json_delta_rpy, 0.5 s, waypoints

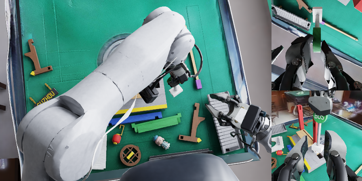R 307 -195 301, 57 82 7, 82 -58 4, 28. L 390 -106 308, -17 -17 -97, 87 44 -23, 12. Camera 216 33 1147, 17 -2 -98, -13 -99 0

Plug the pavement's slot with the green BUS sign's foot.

{"right": {"position": {"x": 0.0, "y": 0.0, "z": -0.2}, "rotation": {"roll": -0.1, "pitch": 0.0, "yaw": 0.0}, "grip": 0.24}, "left": {"position": {"x": 27.4, "y": 25.5, "z": -94.6}, "rotation": {"roll": 6.7, "pitch": -7.2, "yaw": -20.6}, "grip": 0.00}}
